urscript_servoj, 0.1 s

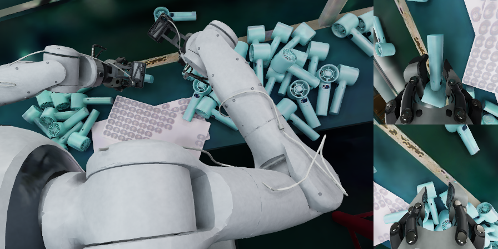R joints -90 -43 83 -111 -56 -19 52, 413 -278 127, 53 29 -79, 64 -75 15, 38. L joints 21 -77 5 -86 65 -25 -41, 376 -101 102, 22 -44 -87, -84 36 -40, 25. Camera 12 -343 800, 24 14 -96, -15 -97 -18
servoj([-1.5711, -0.7468, 1.4425, -1.9407, -0.9711, -0.3347, 0.8989]) # right
rq_move(174) # right
servoj([0.3695, -1.3445, 0.0921, -1.4962, 1.1320, -0.4400, -0.7092]) # left
rq_move(201) # left

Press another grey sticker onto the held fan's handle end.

servoj([-1.7206, -0.7321, 1.5376, -2.0394, -0.8928, -0.2572, 0.9478]) # right
rq_move(176) # right
servoj([0.3639, -1.3186, 0.0974, -1.5147, 1.1718, -0.4351, -0.6552]) # left
rq_move(234) # left
